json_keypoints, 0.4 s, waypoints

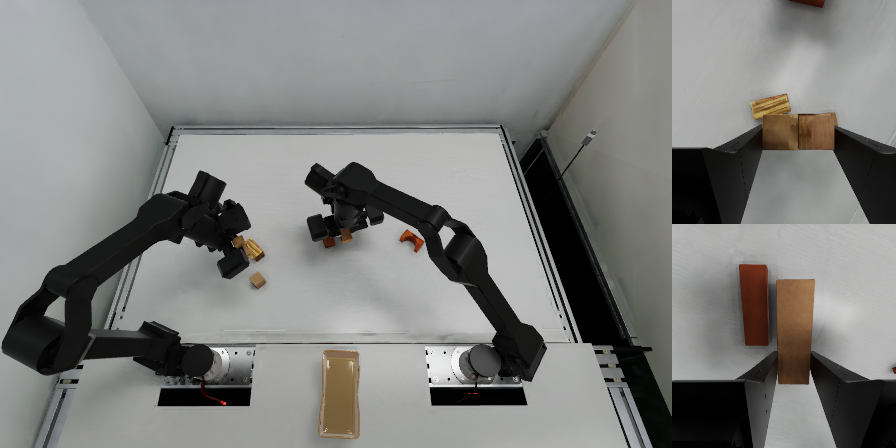R 315 -10 51, 8 2 -100, 30 -95 0, 25. L 246 249 100, 17 -29 -94, -87 -50 0, 53. Camera -119 10 828, 51 0 -86, 0 -100 0
{"right": {"points": [305.2, -12.4, 171.0, 308.6, 11.7, 51.4, 322.2, -30.8, 51.5]}, "left": {"points": [225.3, 284.4, 213.1, 214.0, 230.9, 100.2, 277.7, 267.2, 100.4]}}

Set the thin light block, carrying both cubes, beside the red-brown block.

{"right": {"points": [306.5, -11.1, 168.3, 313.7, 1.5, 48.8, 319.5, -17.6, 48.8]}, "left": {"points": [225.3, 284.5, 212.9, 231.4, 241.1, 100.0, 260.1, 257.5, 100.1]}}
